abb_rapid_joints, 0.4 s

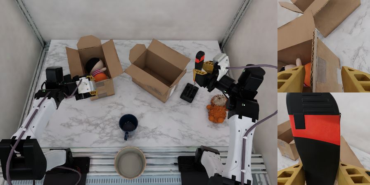R joints -16 53 61 -26 -59 -17, 283 -242 374, 73 67 -17, 68 -73 1, 35. L joints 2 71 48 -23 48 70, 314 182 199, 47 -75 -47, -85 -24 -46, 43. Camera -157 6 973, 49 -3 -87, -1 -100 3
T_ROB_R: MoveAbsJ [-15.7,53.5,60.9,-26.2,-58.6,-16.9], vmax, fine, tool0;
T_ROB_R: g_MoveTo 35.4;
T_ROB_L: MoveAbsJ [1.7,71.5,48.0,-23.0,47.8,70.4], vmax, fine, tool0;
T_ROB_L: g_MoveTo 43.3;

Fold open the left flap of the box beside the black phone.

T_ROB_R: g_MoveTo 0.0;
T_ROB_L: MoveAbsJ [6.1,69.3,49.9,-27.2,50.4,74.1], vmax, fine, tool0;
T_ROB_L: g_MoveTo 44.0;
